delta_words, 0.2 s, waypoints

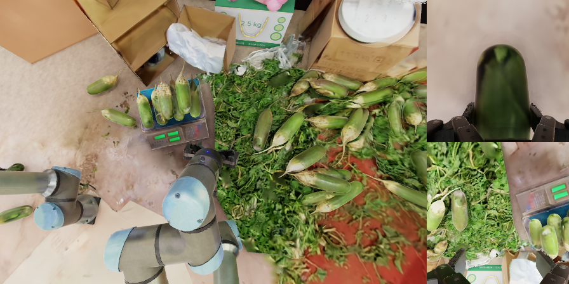R -45 600 98, 9 88 48, -98 0 18, 87. L -1199 995 13, 0 100 0, 69 0 -73, 69. Camera 1029, -8 98 18, 100 8 0

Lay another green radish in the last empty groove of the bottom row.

R open 1 L up 5 close 25
